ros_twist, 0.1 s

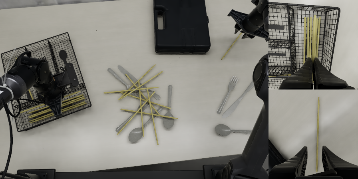R 521 -432 84, 22 -5 -97, -62 -78 -10, 25. L 267 229 95, 1 -1 -100, -94 -35 -1, 4. Camera -2 0 849, 37 -3 -93, -3 -100 2

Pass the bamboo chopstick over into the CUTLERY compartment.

right_twist: {linear: {x: 0.005, y: -0.001, z: -0.030}, angular: {x: 0.02, y: 0.06, z: 0.01}}
right_gripper: {position: 0.026}
left_twist: {linear: {x: 0.000, y: 0.000, z: 0.000}, angular: {x: 0.00, y: 0.00, z: 0.00}}
left_gripper: {position: 0.000}
